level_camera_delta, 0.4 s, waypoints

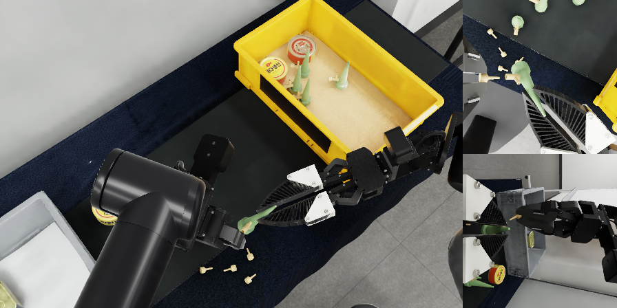R 60 909 337, -92 23 -31, -33 -6 94, 13. L 2 900 282, 35 93 7, 87 -29 -41, 12. Camera 1117, 0 89 45, 100 0 0

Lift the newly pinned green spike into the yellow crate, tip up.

R499499500500500500487 L504504508499502499488
